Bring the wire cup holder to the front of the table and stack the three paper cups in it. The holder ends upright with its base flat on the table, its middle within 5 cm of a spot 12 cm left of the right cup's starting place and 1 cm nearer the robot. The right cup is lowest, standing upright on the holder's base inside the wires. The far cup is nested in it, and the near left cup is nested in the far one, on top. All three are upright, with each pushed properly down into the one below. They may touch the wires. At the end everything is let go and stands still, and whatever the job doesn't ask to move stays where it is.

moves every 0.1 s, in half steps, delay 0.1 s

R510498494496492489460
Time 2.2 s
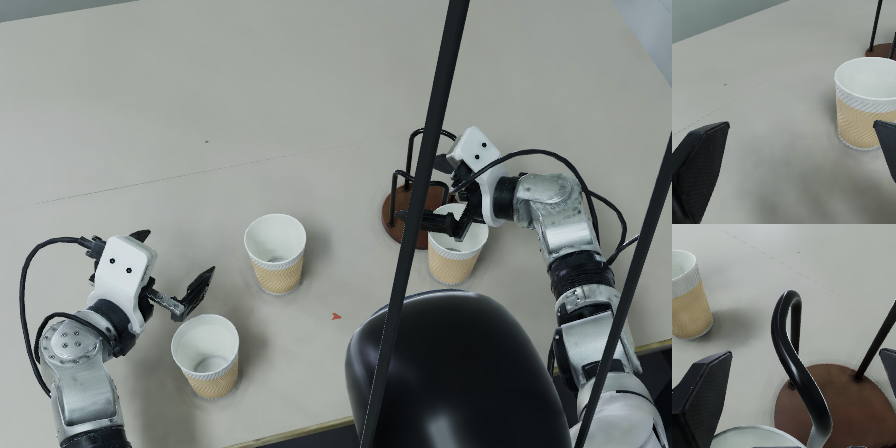C554 R524698408417536543546501589082e563676342 L457691382545526585586510451083e453687301

R517498490493484478460
R526500485488478471464
R530504484487476468484
R532510485487478468494
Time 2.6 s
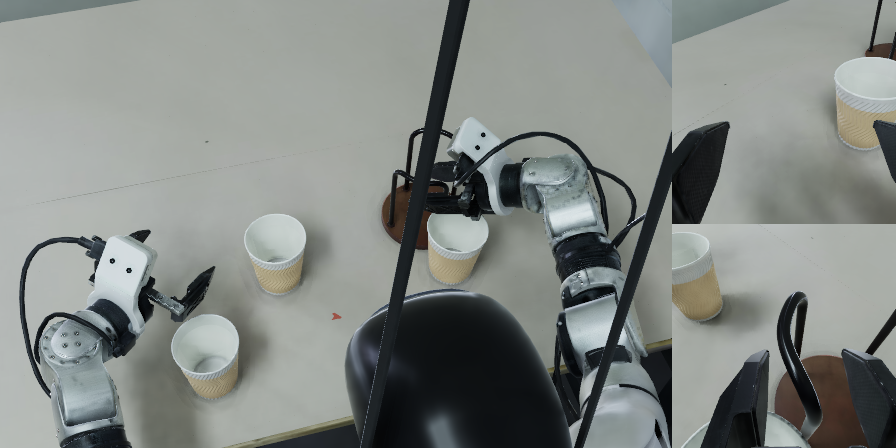C554 R526697406418546533537499593037e563672345 L457691382545526585586510451083e453687301

R530516484489480469500
R523516489492488480466
R516514491496494489467
R511508496499500496481
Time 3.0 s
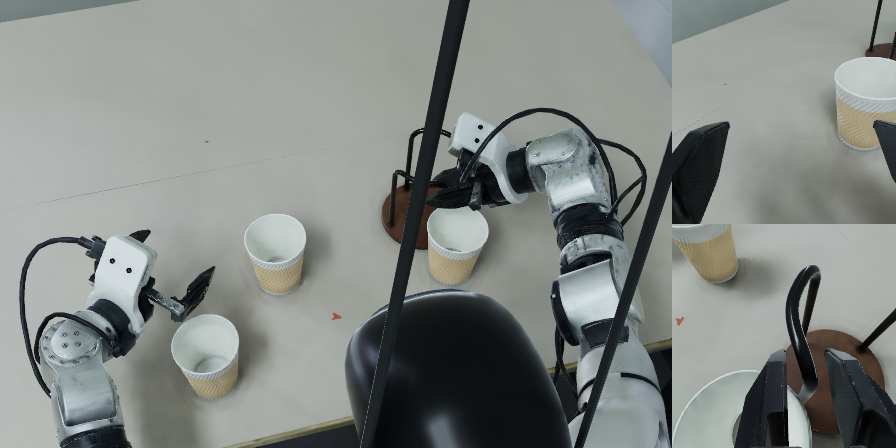C554 R530697404423559522527499596014e561664348 L457691382545526585586510451083e453687301

R506502499499500498493
R506502499498502500493
R506504499496502499494
R490484498
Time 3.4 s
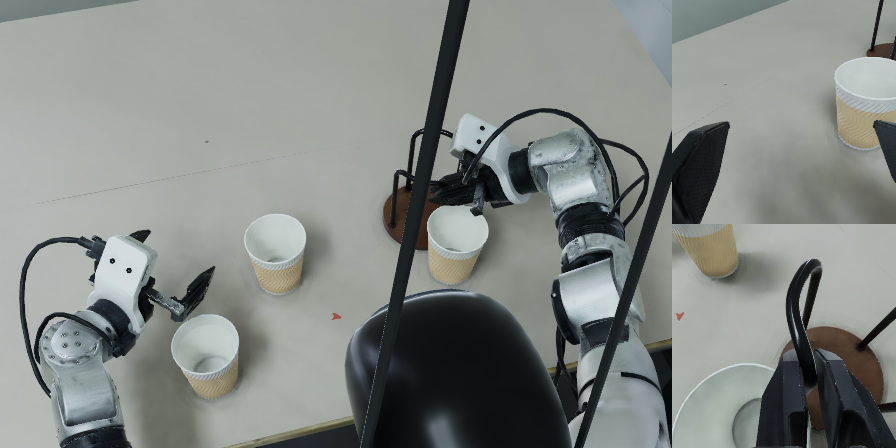C554 R530698404423560522526498597007e561664348 L457691382545526585586510451083e453687301

R480464497
R478466497
R484472500
R493482503505498503494
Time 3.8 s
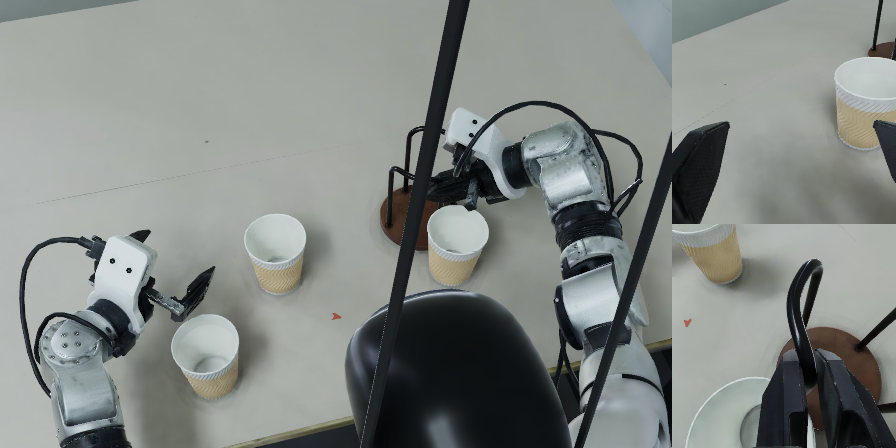C554 R529695403424562521527501596007e562665348 L457691382545526585586510451083e453687301

R495486503
R495486503505498503494
R495486503
R497488503
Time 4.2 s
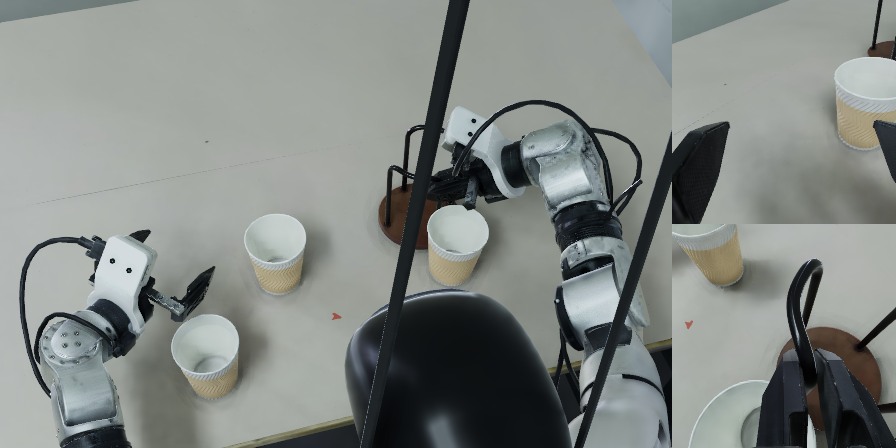C554 R528695403424562521527500596007e562665348 L457691382545526585586510451083e453687301

R497490503
R497494503
R500496502
hold
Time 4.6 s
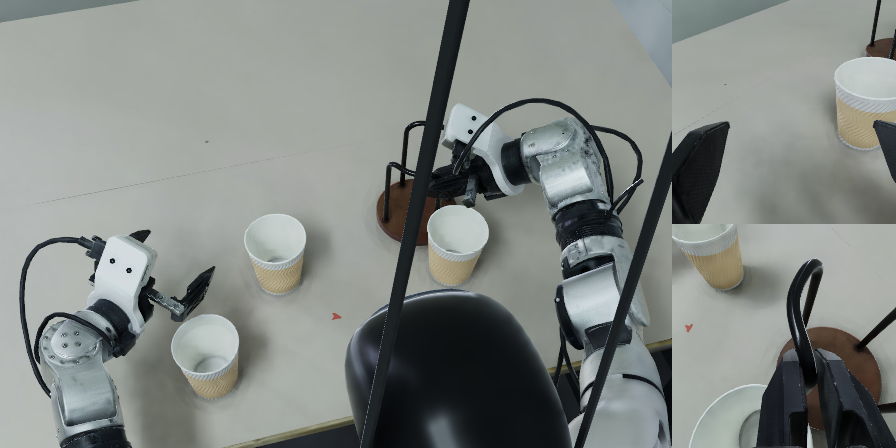C554 R528693404424561521526499596007e562665348 L457691382545526585586510451083e453687301

hold
hold
R475486492500504500494
R450470484500510500494
R429458479500512500494
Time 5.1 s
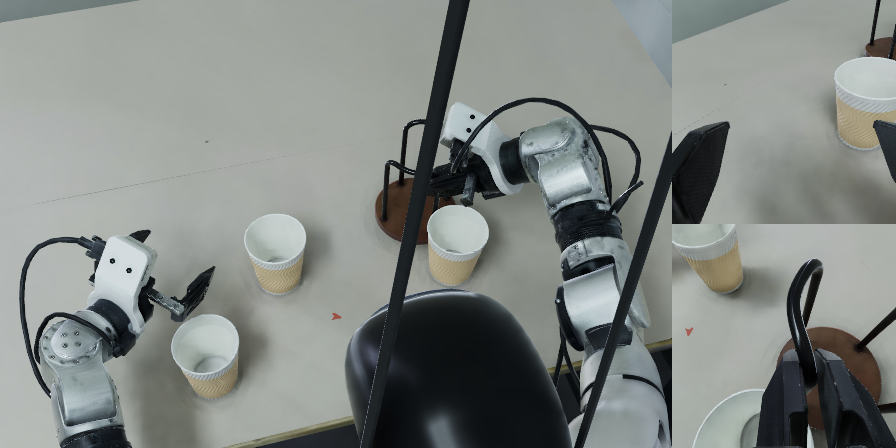C554 R526692403424561523528499596007e562666347 L457691382545526585586510451083e453687301

R426466464500520500494
R433478452498530500494
R453486456498528500494
R461490454500532502494
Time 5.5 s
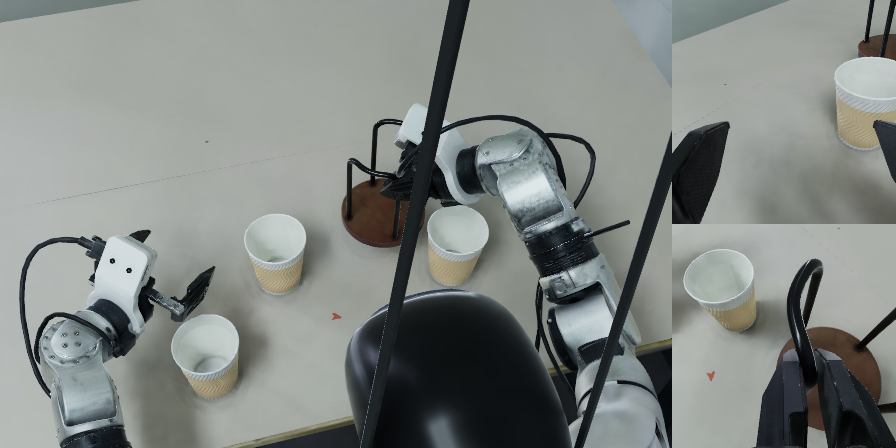C554 R515687399427561531538498592007e562671346 L457691382545526585586510451083e453687301

R472502452500540500494
R478510446498546500494
R488516462505544503494
R503510478501536496494
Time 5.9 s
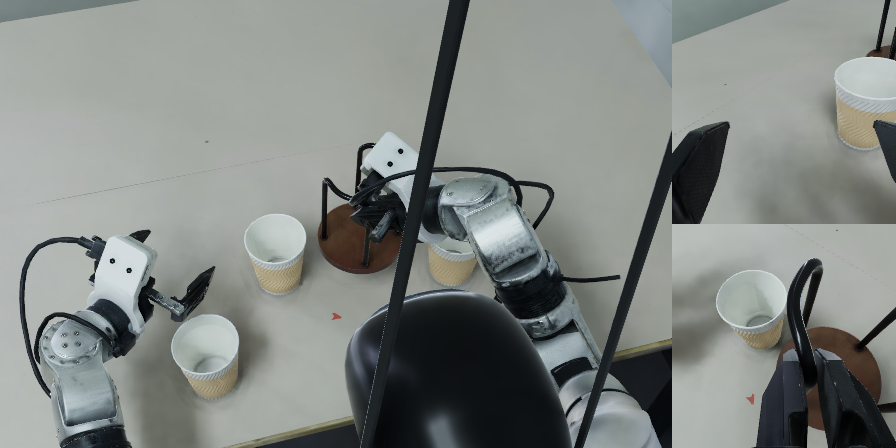C554 R507686388434560546557500582007e555679342 L457691382545526585586510451083e453687301

R505510477499538496494e523502499
R506508473498546491494e515502499
R491516440492544500494e488522481
R488516427493548504494
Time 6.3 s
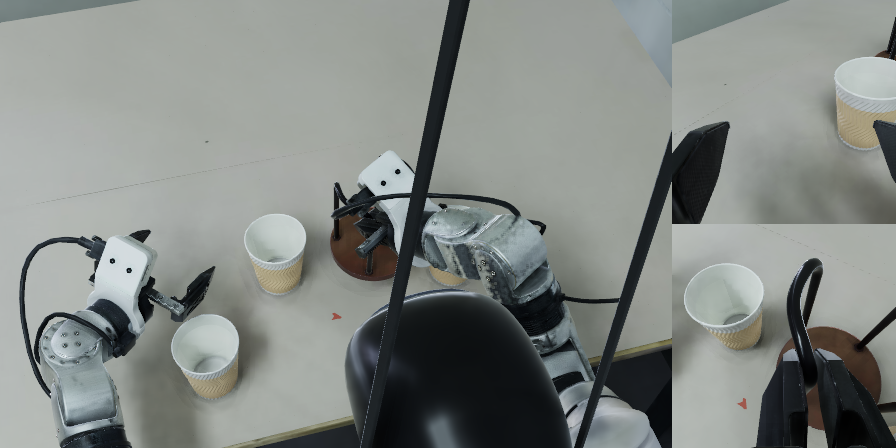C554 R508689388447560560572495570007e553682340 L457691382545526585586510451083e453687301

R496528436495550505494
R502536449497546503494e475550441
R507534477502530499494e514530466
R497534485500512498494
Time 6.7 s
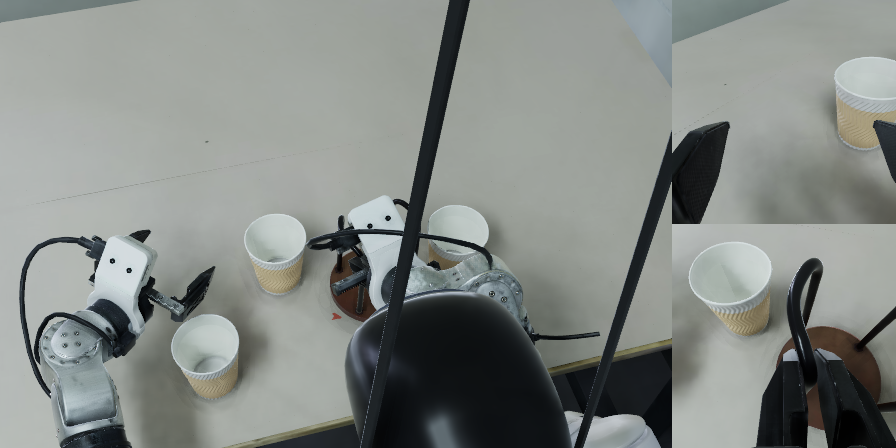C554 R507693378463561570588499548007e546690332 L457691382545526585586510451083e453687301

R490522489
R495514495
R499506496500500498535
R499506496499500498535
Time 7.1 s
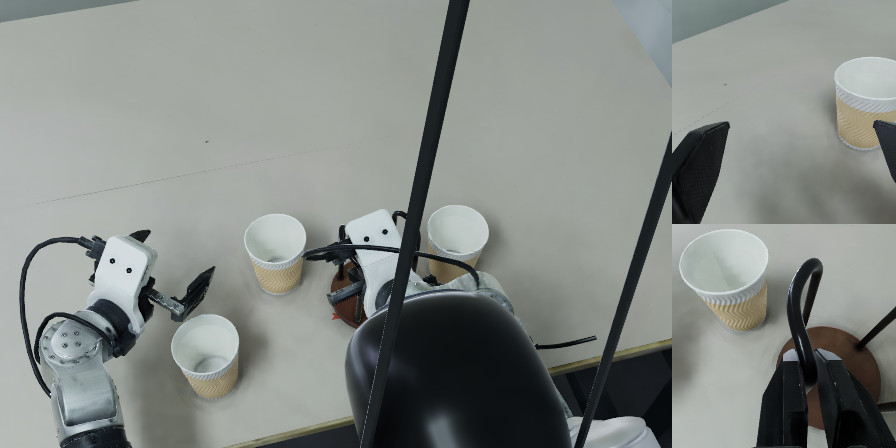C554 R506697377467560573590498543011e550691330 L457691382545526585586510451083e453687301

R511486470499500498526
R523468446499498498507e568474532
R525452436501480502500e601460542
R529460439500470502500
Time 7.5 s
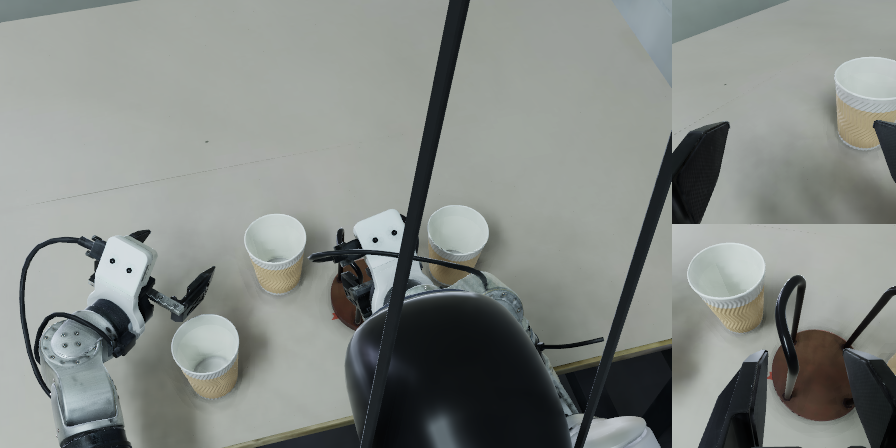C554 R508692375468558575591496542041e551691331 L457691382545526585586510451083e453687301

R507468442493456511540
R523466471500458508540e638396507
R530476484496456507527
R527482490489454510508
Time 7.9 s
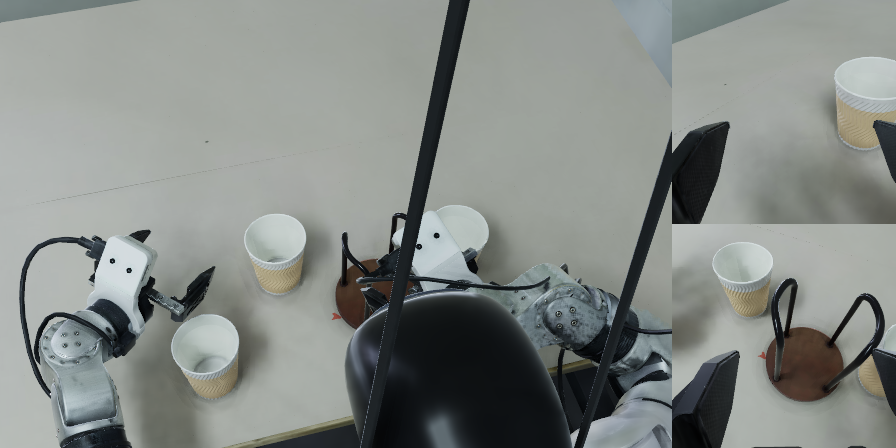C554 R517684368452555569579493561077e577675336 L457691382545526585586510451083e453687301

R546492515490458506500
R567496540494466499500
R561500545497478497500
R564504552496482491500
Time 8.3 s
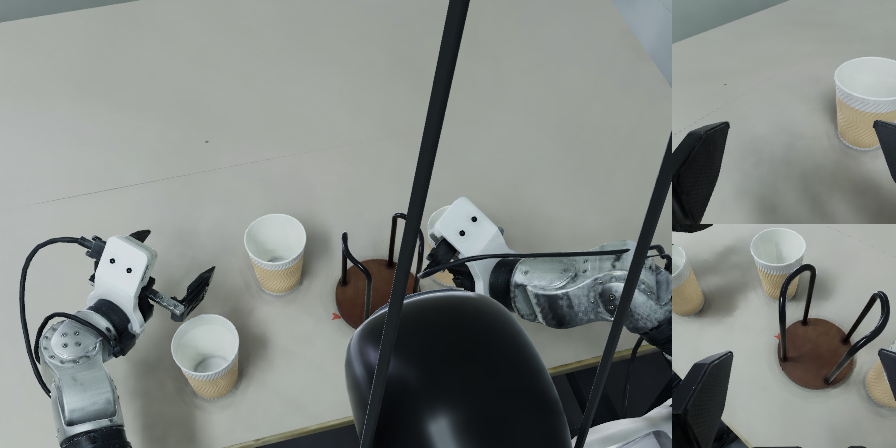C554 R523683368434558549559500580081e589666330 L457691382545526585586510451083e453687301

R565512554493476488500
R562514551494486488500
R550522557491486484500
R538526558488480479500
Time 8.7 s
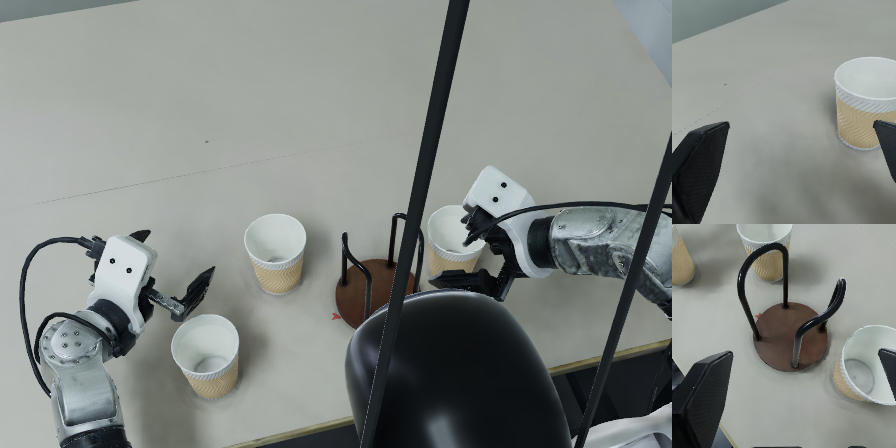C554 R531684375431563536546501589081e590661330 L457691382545526585586510451083e453687301

R537526552492490480500
R532538547488492479500
R519534541488490481500
R517528551491492477500
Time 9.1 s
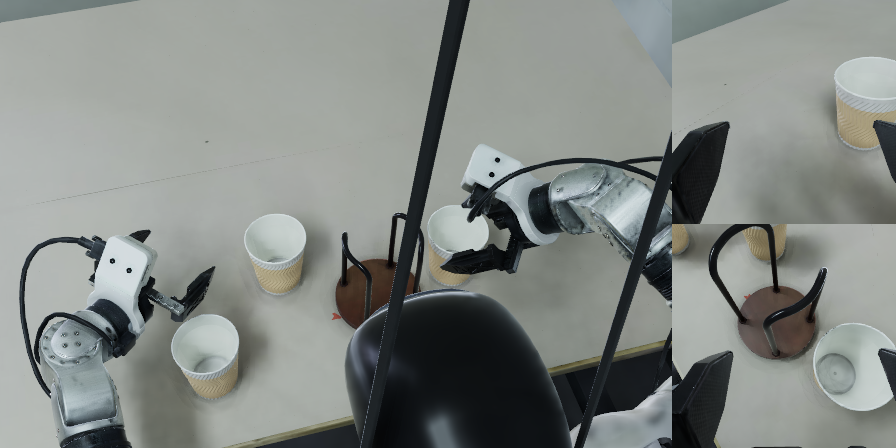C554 R533687383434571524535500594081e586658336 L457691382545526585586510451083e453687301

R521528532493498484500
R518526527495500487500
R511518525496498489500
R508514528497498487500
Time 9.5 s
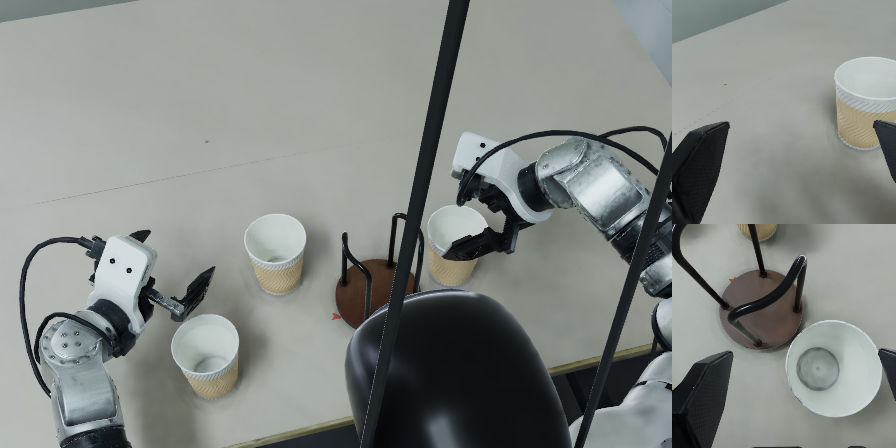C554 R534690388439577518530501595081e580656341 L457691382545526585586510451083e453687301

R513514526496500489500
R511512523496500491500
R510512521498500491500
R508510520498498491500
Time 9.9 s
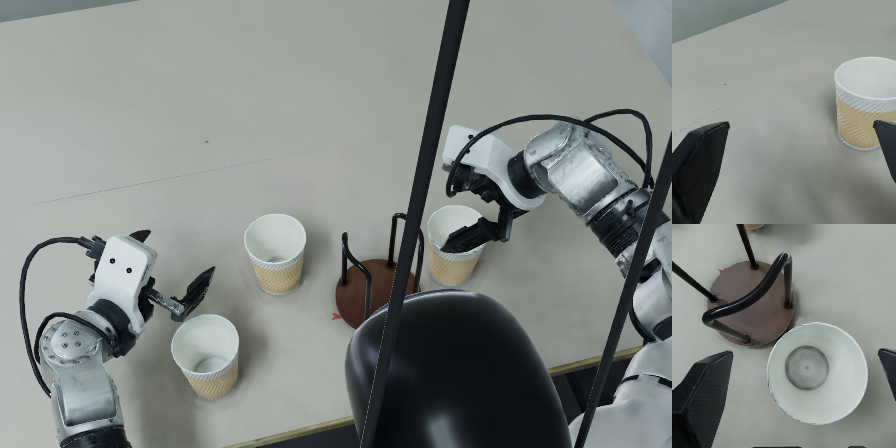C554 R534692391444581515526501596081e576656344 L457691382545526585586510451083e453687301

R508508518497500493500
R507506514
R510504509
R507502506
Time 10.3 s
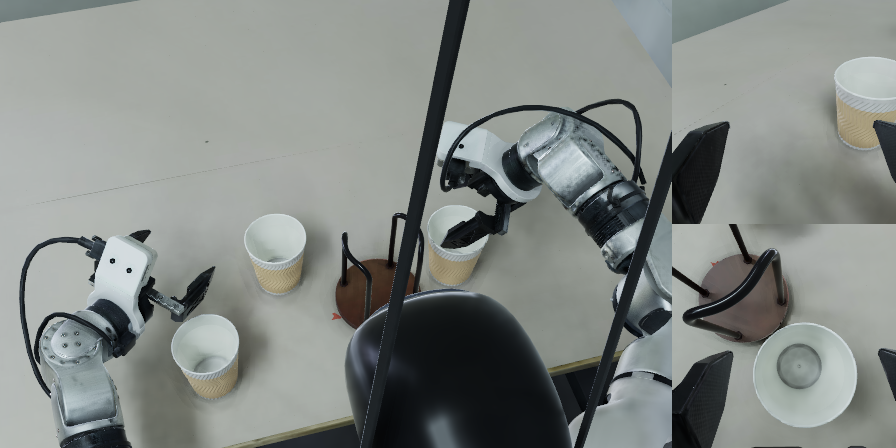C554 R535693393446583513525501597081e572655346 L457691382545526585586510451083e453687301

R505500505
R505500505
R505500505
R503500505
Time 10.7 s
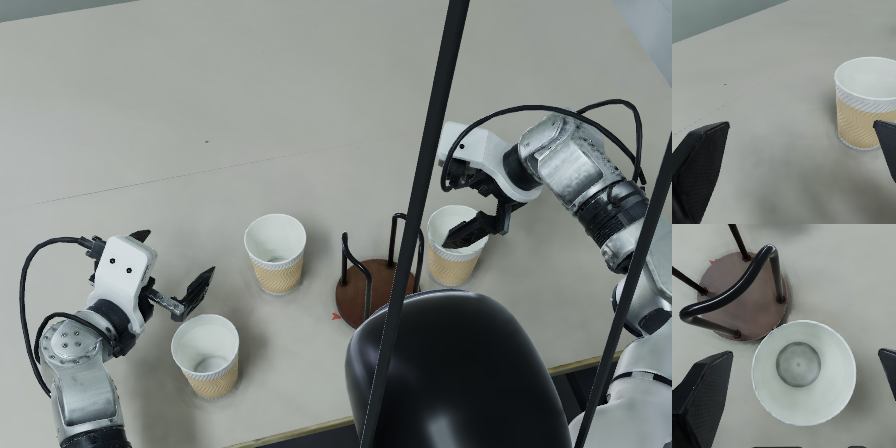C554 R535693393447584513525501597081e572655346 L457691382545526585586510451083e453687301

hold
hold
hold
hold
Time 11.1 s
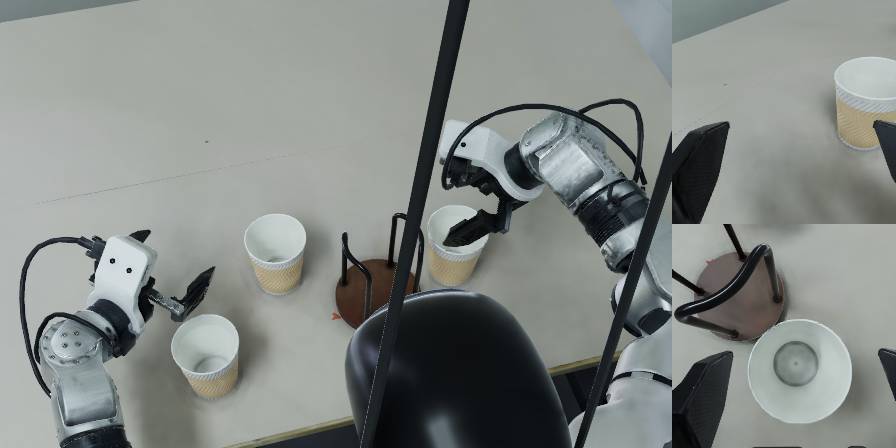C554 R535693394446583513526501597081e572656346 L457691382545526585586510451083e453687301

R503526497
R506550493
R503552495
R495538497
R492520498
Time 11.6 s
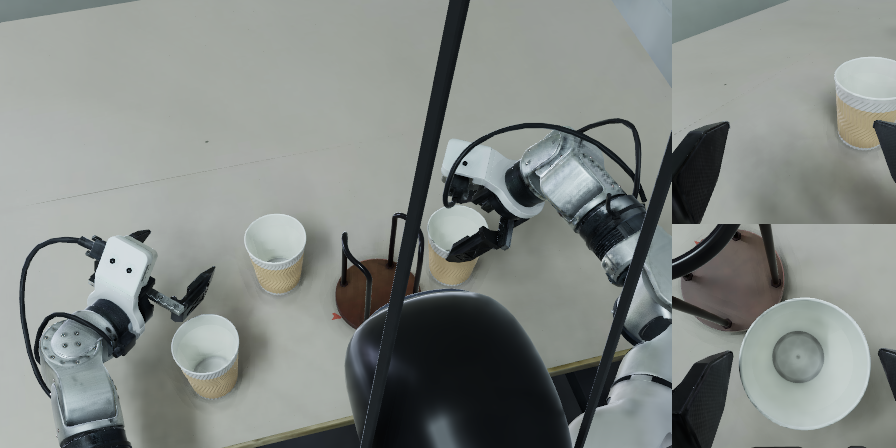C554 R537700393447584513526501596081e573659345 L457691382545526585586510451083e453687301

R498512500
R499504498500500502495
R499504498500500502495
R499502498500500502490
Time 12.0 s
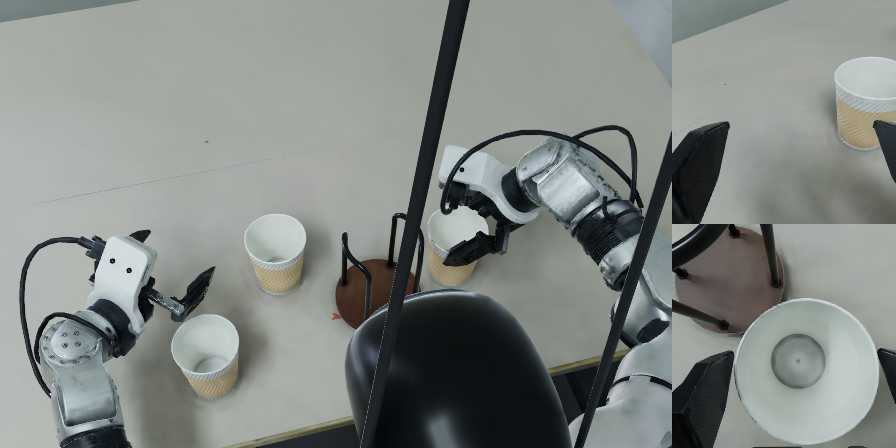C554 R536702393447584514526501597079e573660345 L457691382545526585586510451083e453687301

R499502498500498500490
R499500498500498500490
R500500498500500500490
R500500498500500500495
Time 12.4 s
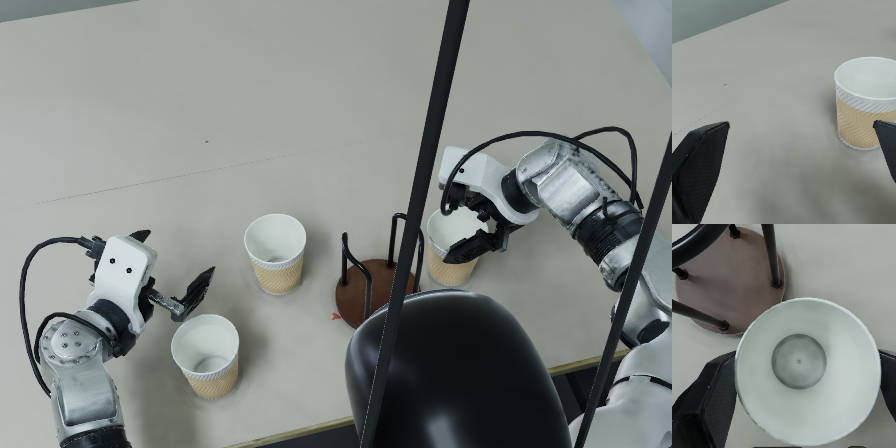C554 R536702393447584513526501597071e573660345 L457691382545526585586510451083e453687301

R502500500500500500495
R507464504500502500495
R509428504500502500505
R511402505
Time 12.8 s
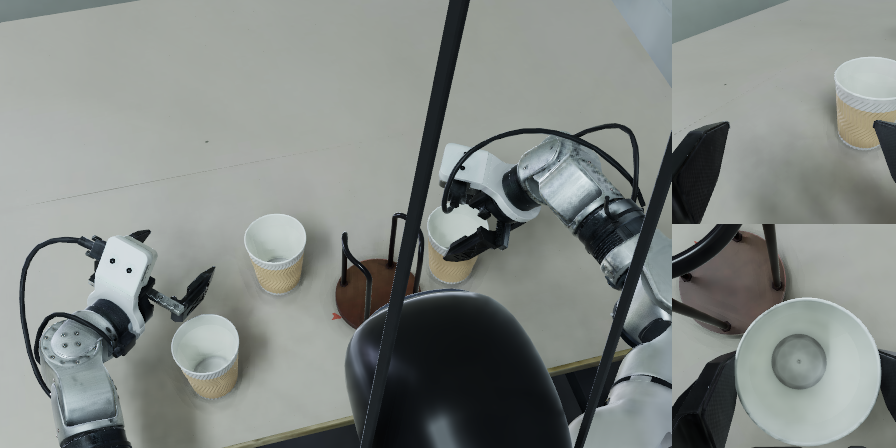C554 R536699394447583514526500597071e573658345 L457691382545526585586510451083e453687301

R506400499
R510402500
R514404503
R519408505
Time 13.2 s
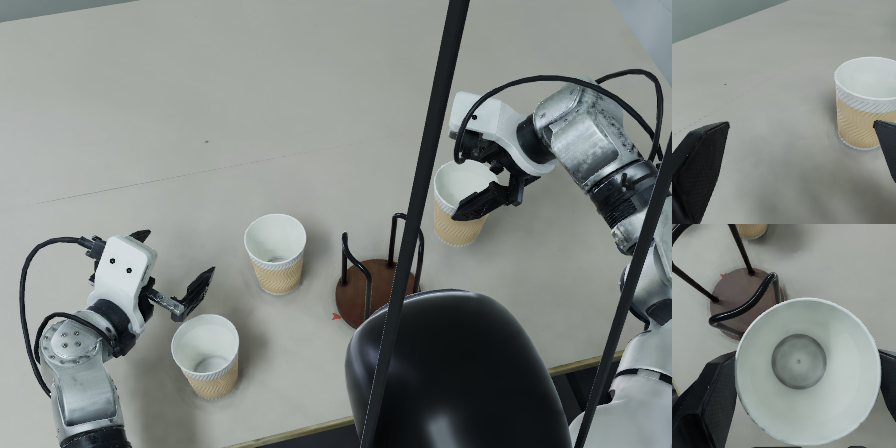C554 R536680394445582514524500597071e572648346 L457691382545526585586511451083e453687301

R521408505497504495500
R516444504497502495500
R510482502
R508506502
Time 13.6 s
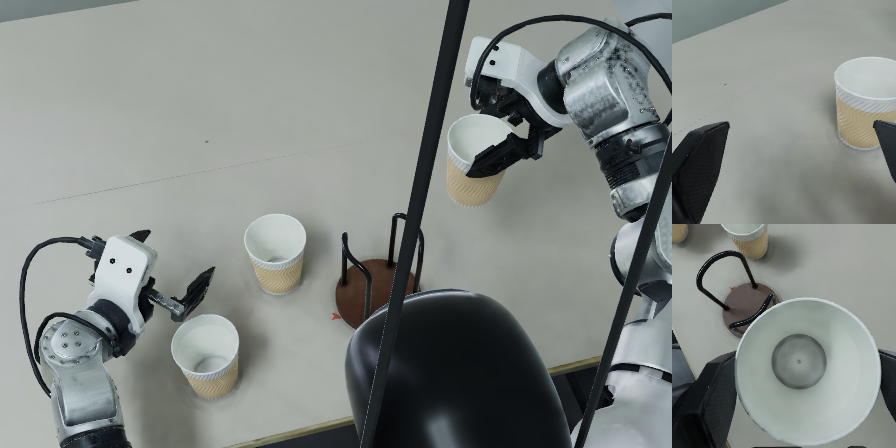C554 R538665395445583514525500597071e568640346 L457691382545526585586511451083e453687301

R502504500
R502504500
hold
hold
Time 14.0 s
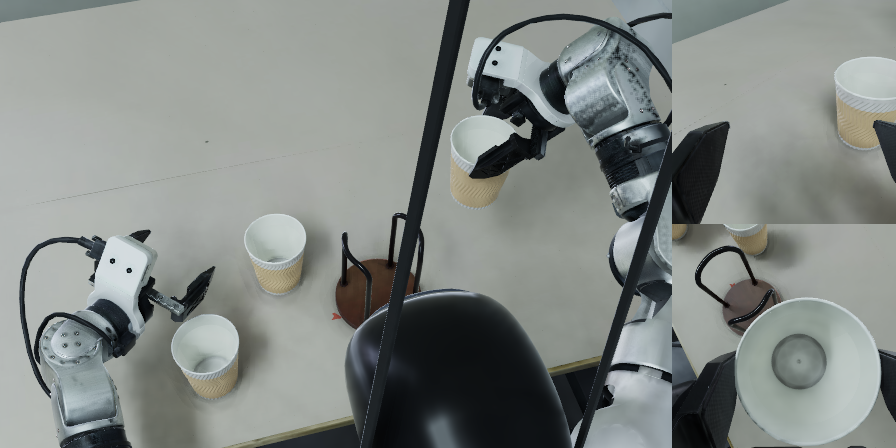C554 R539666395446583514525501597071e568640346 L457691382545526585586511451083e453687301

hold
hold
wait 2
R476500490500484500500
R456500479500468500500
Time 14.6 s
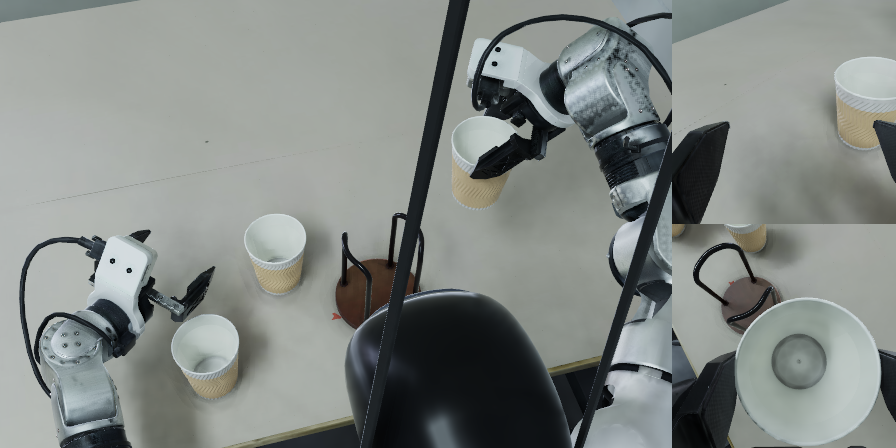C554 R539666395447584513525501597071e567640346 L457691382545526585586511451083e453687301

R439498471500456500500
R437496469500454502500
R437498469499454504500
R439504469497454503500
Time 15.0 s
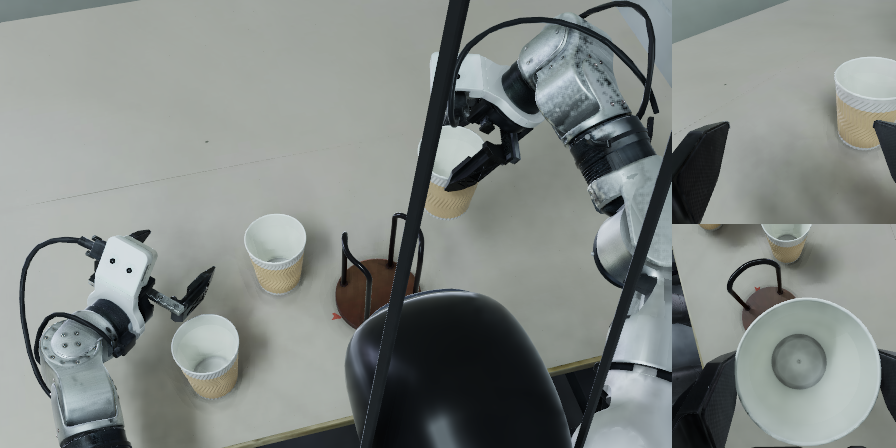C554 R530665391446584502504500600071e564638347 L457691382545526585586511451083e453687301

R439504469497454503500
R441502472497456503500
R454526479497464503500
R458550484498468501500
